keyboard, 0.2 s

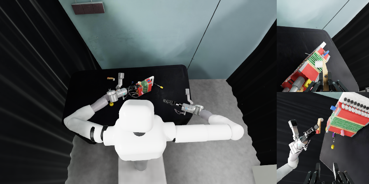R 216 1091 518, -92 12 38, 24 93 27, 30. L 0 1073 651, 73 37 57, 65 -64 -42, 12. Camera 1278, 0 88 48, 100 0 0

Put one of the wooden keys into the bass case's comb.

R> d4 r5 s4 e2 j4 L> d24 r14 s13 k1 l4 x12
